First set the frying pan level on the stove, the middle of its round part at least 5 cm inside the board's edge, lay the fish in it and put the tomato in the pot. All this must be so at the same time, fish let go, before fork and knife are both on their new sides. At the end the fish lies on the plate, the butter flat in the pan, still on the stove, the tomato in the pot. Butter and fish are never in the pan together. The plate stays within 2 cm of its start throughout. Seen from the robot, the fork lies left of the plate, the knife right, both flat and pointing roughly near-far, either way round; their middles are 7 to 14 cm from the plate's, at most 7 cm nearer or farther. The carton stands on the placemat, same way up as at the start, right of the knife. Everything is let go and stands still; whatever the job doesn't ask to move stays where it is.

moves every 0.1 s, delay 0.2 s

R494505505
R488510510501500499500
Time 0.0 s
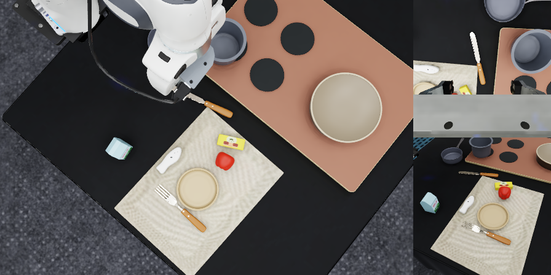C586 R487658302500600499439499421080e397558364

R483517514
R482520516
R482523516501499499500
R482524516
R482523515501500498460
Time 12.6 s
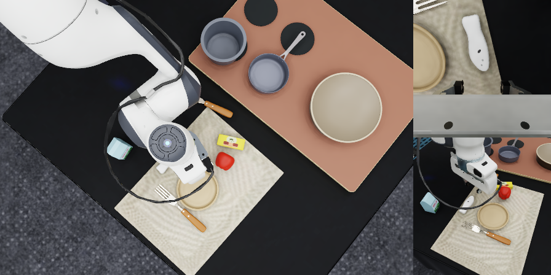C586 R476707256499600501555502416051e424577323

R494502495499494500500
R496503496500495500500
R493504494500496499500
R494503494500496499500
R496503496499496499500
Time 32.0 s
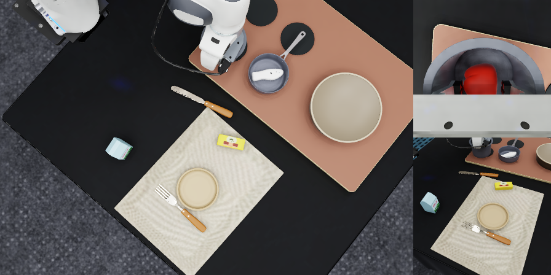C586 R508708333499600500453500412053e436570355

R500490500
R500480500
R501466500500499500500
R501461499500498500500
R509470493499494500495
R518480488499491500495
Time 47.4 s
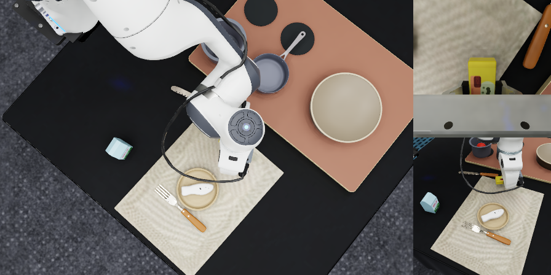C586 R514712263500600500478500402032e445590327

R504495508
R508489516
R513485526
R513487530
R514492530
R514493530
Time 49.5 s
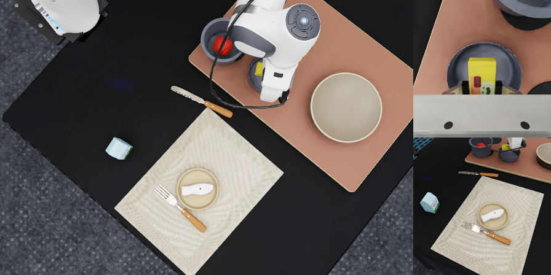C586 R540706312499600499478499402032e452586346

R503509502
R501508499
R500509499
R500508499
R501506500
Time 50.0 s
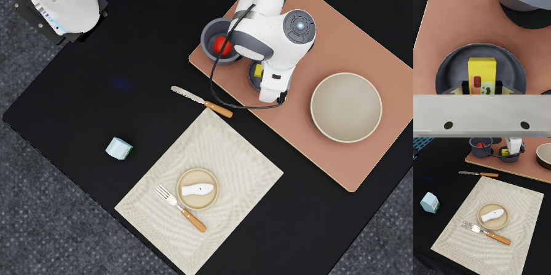C586 R541713313499600499478499402032e455590345

R501507500
R501506500
R501503500501500500514
R501500500501500500512
R501499500501500500510
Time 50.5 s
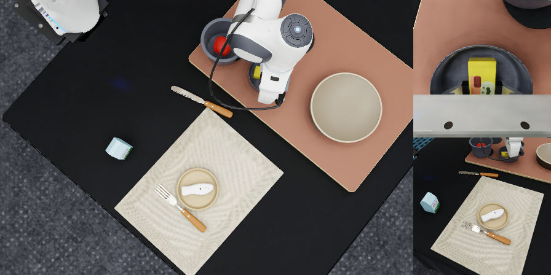C586 R541716313499600499478499402033e456592345

hold
hold
hold
hold
R500490500
R500480500
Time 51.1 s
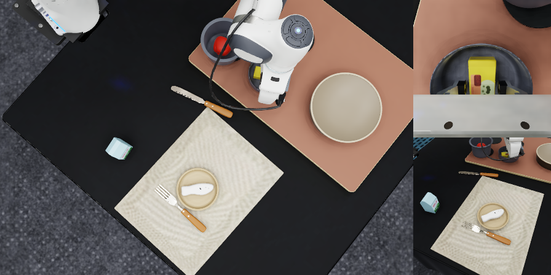C586 R541716313499600500478500402043e455591345

R494470497
R487469495500501500500
R476479489500502500500
R470487486500503500500
R467493485500503500500
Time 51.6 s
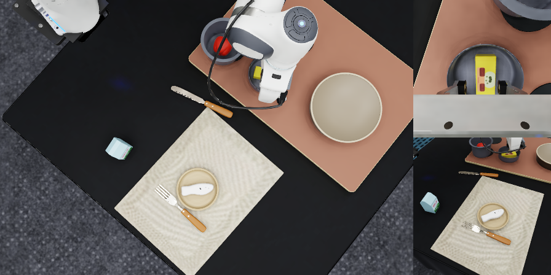C586 R538705311499600500477500403043e450585345

R468494485499503499500
R469496486
R468497485500503499500
R468498484500503500500
R468497484500503500500
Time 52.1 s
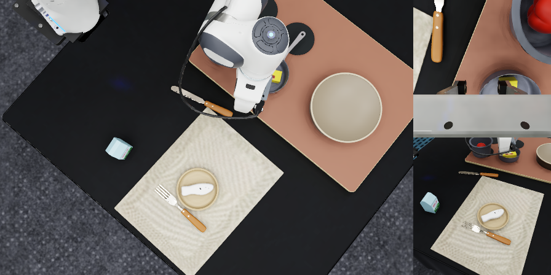C586 R524701304499600500473500404043e442578345

R468498486499503500500
R468498486499503499500
R468498485500503499500
R468498485500503499500
R469498484500503500500
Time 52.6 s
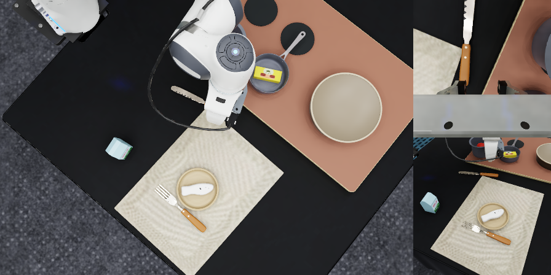C586 R506701295499600500467500406043e434573343

R468498486
R469498485500503500522
R468497485499503499522
R468498485499503499511
R468498486500503500500
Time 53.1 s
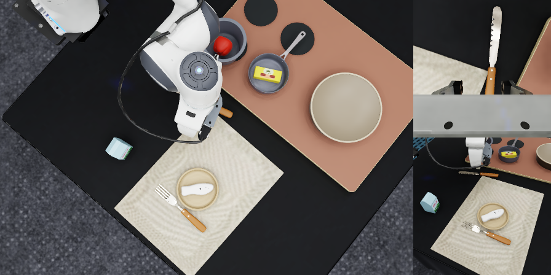C586 R490700287499600500461500408059e427569342

R469498485500503500500
R469498485500503500500
R469498486500503499500
R469498486500503499500
R469498485
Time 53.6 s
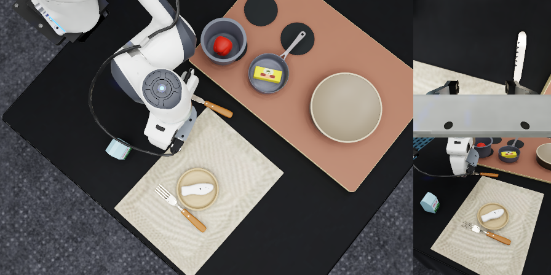C586 R474699279499600500456500410065e421567341

R469498485499502500500
R469498486499503500500
R469498486500503500500
R469498486500503500500
R468498485500503500500
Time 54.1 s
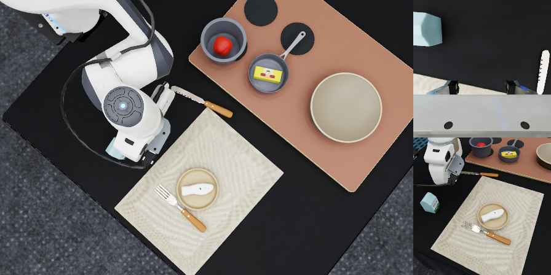C586 R458698271500600500452500412065e416565340

R469498486500503500500
R470498486500503500500
R482499492
R485499494
R487500494500501499500
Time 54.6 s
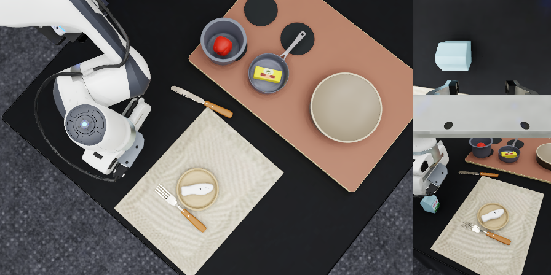C586 R443698263499600500447500415065e412565338

R482500492500502500500
R486500493
R492501496500501500500
R492502496
R491502496
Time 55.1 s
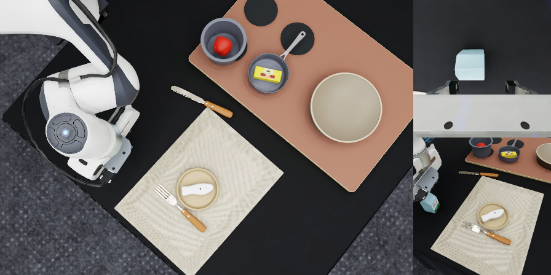C586 R436698260500600500445500416065e410565337

R493502496
R495502497500501500500
R493502496
R493502496
R496501498
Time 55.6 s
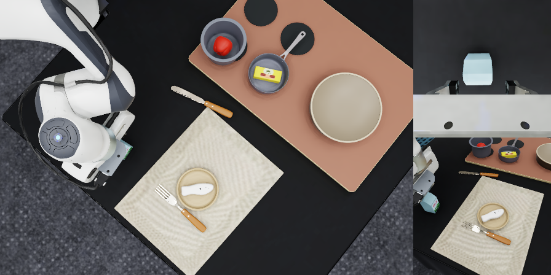C586 R433698258500600500444500417065e410565336

hold
hold
hold
R500509500
R500517500
R500527500
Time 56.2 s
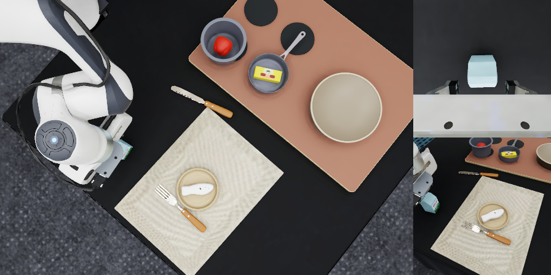C586 R431699257500600500444500417065e410566335

R501528499
R500517499
R500511499
R500508500
R500507500500501500460
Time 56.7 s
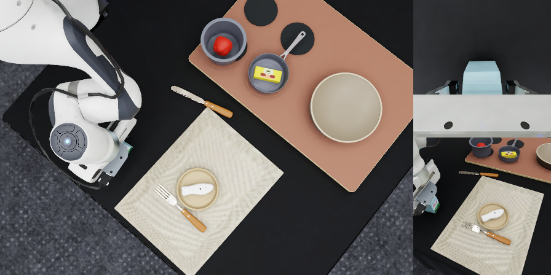C586 R431710258499600500444500417065e416571328

R500504499499501500460
R501499499499500500460
R501499500500500500460
R500500501500500500460
R500500501500500500460
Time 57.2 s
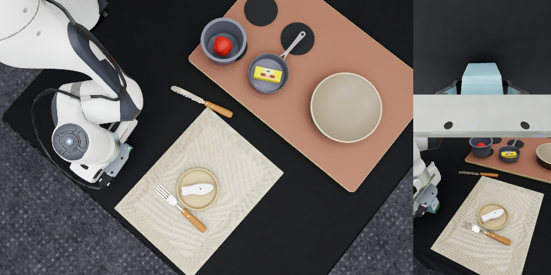C586 R431712257500600500444500417047e416572327

R500493500
R500486500
R500479499
R501479498
R501488498
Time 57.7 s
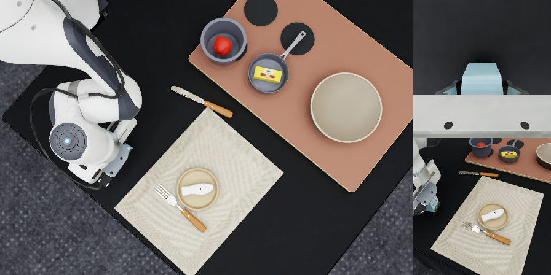C586 R431708257500600500444500417047e415571328

R500497500
hold
hold
hold
hold
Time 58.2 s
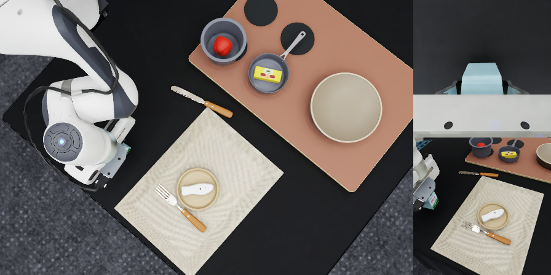C586 R432704257500600500444500417047e413568331

R504497491
R509495482
R514495472
R515498470
R515500469
R515500470
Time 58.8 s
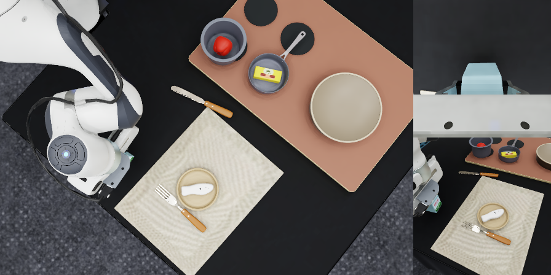C586 R435702249499600499444499417047e415570329

R515499469
R515500469
R516500469
R516501469
R516500469
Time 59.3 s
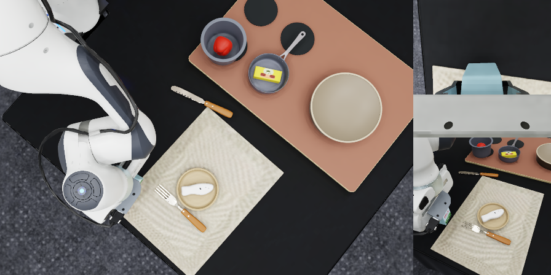C586 R442702233499600499444499417047e420577321

R515500469
R515501470
R516502470
R516503469
R515504470
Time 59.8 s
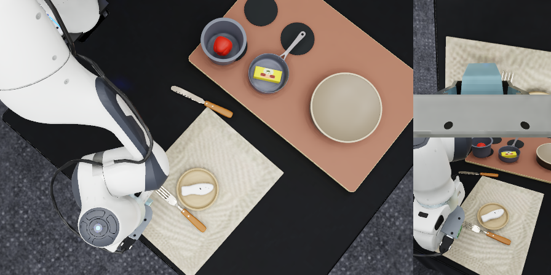C586 R450702218499600499444499417047e424586313

R509503481
R508505486
R507505487
R508506485
R506506487
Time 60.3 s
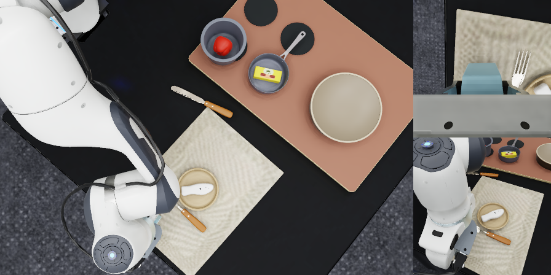C586 R455704206499600499444499417047e427595307

R504506494
R503507497
R501508499
R501508498
R501507498
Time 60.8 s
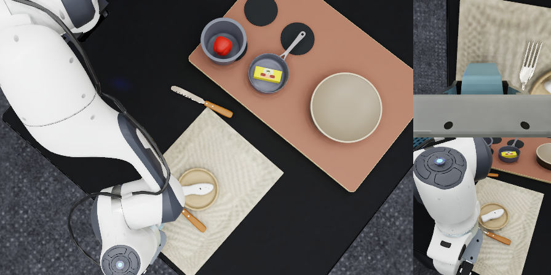C586 R457708202499600500444499417047e428601303

R502507499
R502504499500500499514
R501502499500500499512
R500500499501500499510
hold
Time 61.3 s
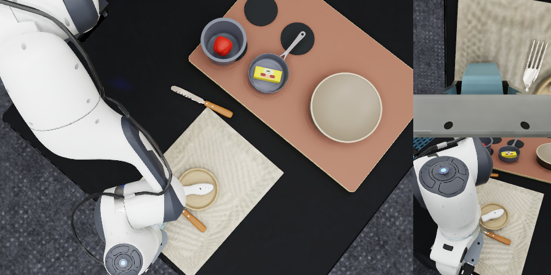C586 R457711202499600499444499417052e428603302

hold
hold
hold
hold
R500489500
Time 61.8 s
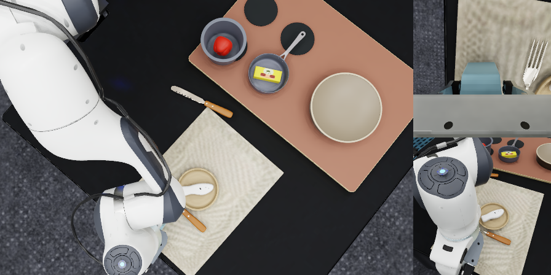C586 R457711202499600500444500417057e428603302

R501478500
R503466501
R504462502500501501500
R516477502500503501482
R527490501500504501482
R534507499500504501490
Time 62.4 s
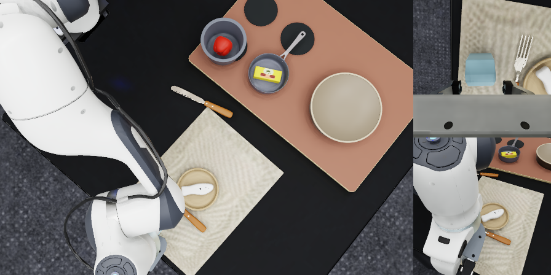C586 R460698201500600500443501418053e427599305

R534512497499504501500
R531514497500504501500
R530512498500504500500
R519507498
R515506498
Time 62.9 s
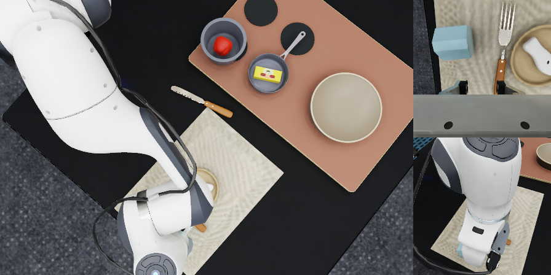C586 R476701201500600500437500422039e433605304

R514507499500502500500
R519509499500503500500
R514508499
R509505499
R506503499500501501500
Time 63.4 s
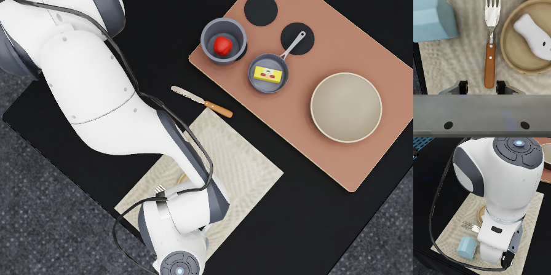C586 R485706201500600500435500424039e437613302

R506505500
R506505500
R505505499500501500500
R505504499
R506504499
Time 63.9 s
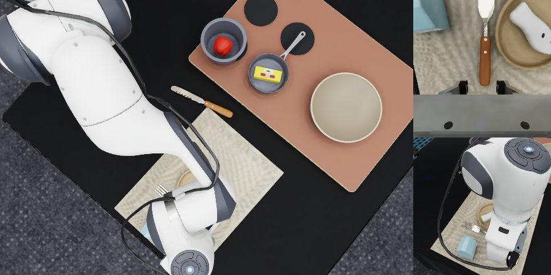C586 R488708200500600500434500425039e438617302

R503502500
hold
hold
hold
R500506500
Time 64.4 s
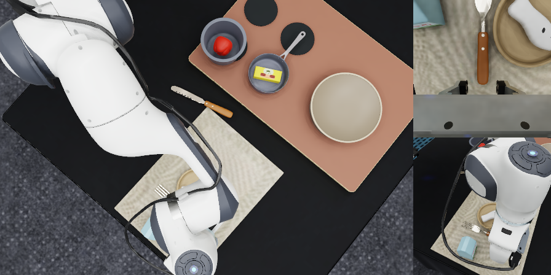C586 R490709200500600500434500425039e438620301

R500514500
R500523500
R501526499
R501519499
R501512499
R501504499500501500460
R501502499500501500460
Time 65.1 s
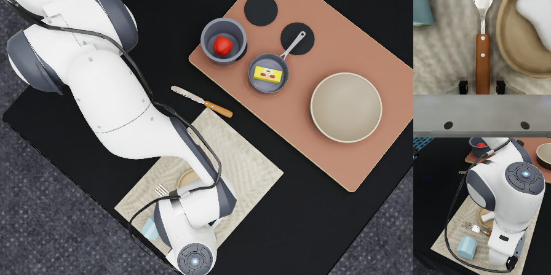C586 R490719201500600500434500425039e439626300

R501501499499500500475
R500501499499500500481
R500501500500500500481
R500501500500500500481
R500492500
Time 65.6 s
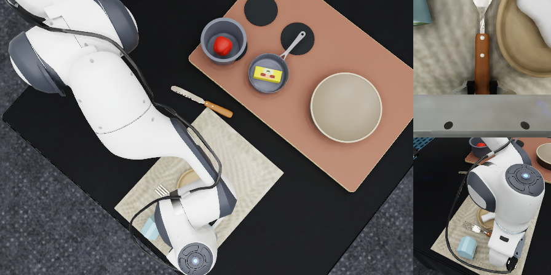C586 R490720200500600500433500426020e439626300

R500483500
R503474504
R505473509
R504486507
R500497503
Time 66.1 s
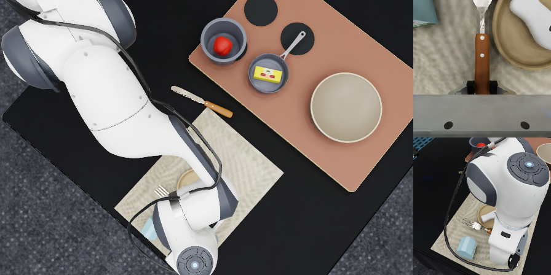C586 R491713201500600500433500426020e439623301

R497502498
R499500498
R501498499
hold
hold
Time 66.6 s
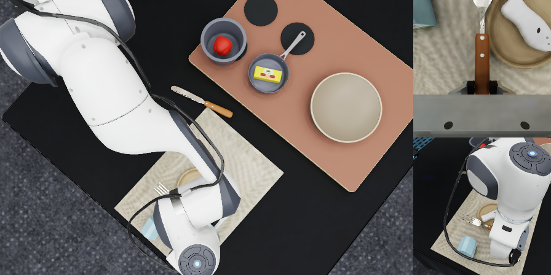C586 R492711202500600500433500426020e439619302

hold
R506497508
R513494516500501500490
R521494525
R522498527499502500490
R521502527
R520502527500502500490
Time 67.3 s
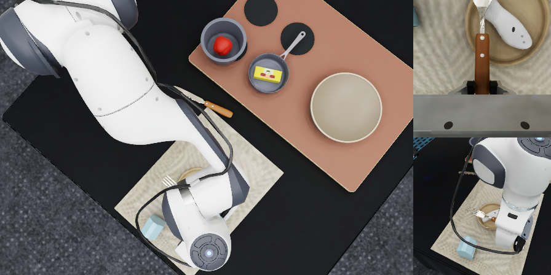C586 R498709209500600500432500426020e442615305

R521500527
R521500527
R522503527499502500490
R521504525
R512503515
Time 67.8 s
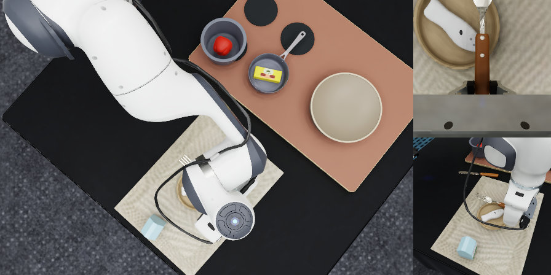C586 R509710223500600501431500428020e447611312

R507507510
R505510508
R510512512
R509510510
R504508503
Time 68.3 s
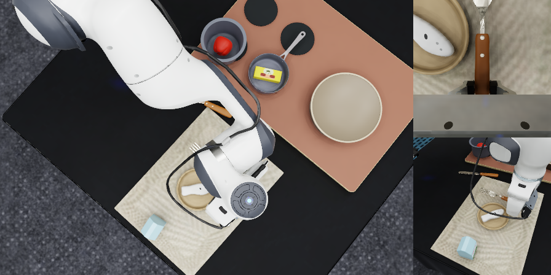C586 R516713231499600500430500429020e450610315

R500508499500501500490
R500509499
R502508500
R502507500
R502508500
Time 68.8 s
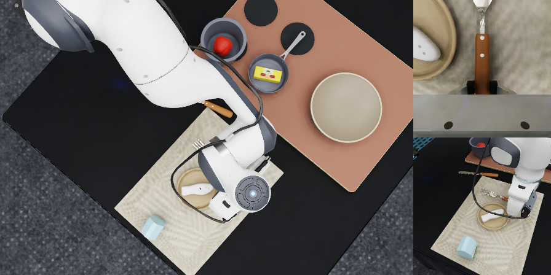C586 R517717232499600500429499429020e451613315

R501506500
R502503500500501499514
R501500500500501499512
R501500500500500499509
hold
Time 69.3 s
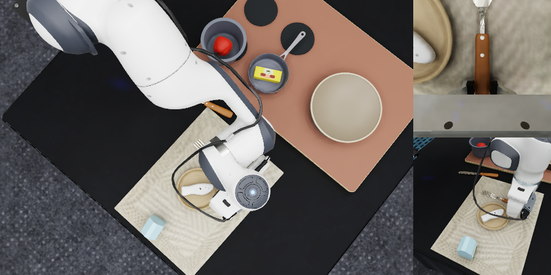C586 R517720233499600500429499430026e452614315

hold
hold
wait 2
R500490501
R500480502
R497476513500498500500
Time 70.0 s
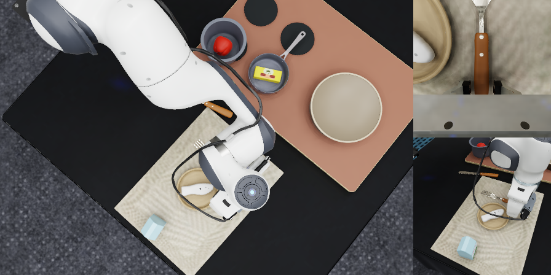C586 R518720233500600500429500429031e451613316

R494481525500495501500
R491490534500494501508
R492493534499495500508
R491495533499495500500
R491496533499494501500
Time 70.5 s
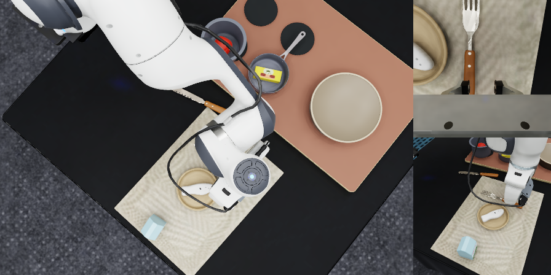C586 R516711243500600500434500425036e449601321

R492498534500494501500
R492498533500494500500
R491498532500494500500
R491498533499494500500
R493498534499494500500
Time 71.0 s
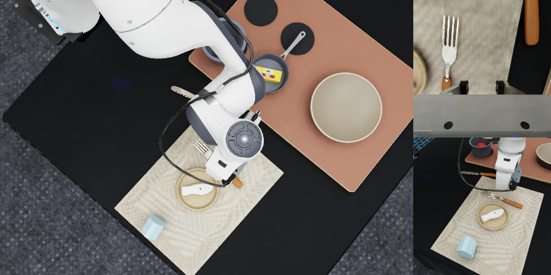C586 R512709260500600501442500418038e446590329

R493499533499495500500
R494500519499497500500
R495500514499497500500
R496500514500497501500
R496500519500497500500
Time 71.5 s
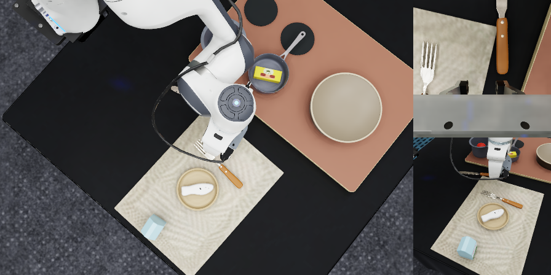C586 R509708275500600500450500413038e443582335

R497499514
R497501509499498500500
R498502507
R499501508
R498501507500499500500
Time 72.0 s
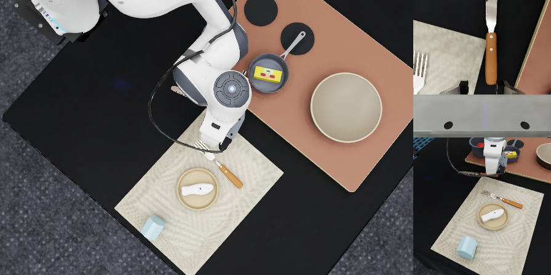C586 R508709282500600500454500411038e442580338

R498501506
R499502506
R499501506500499500500
R499500504
hold
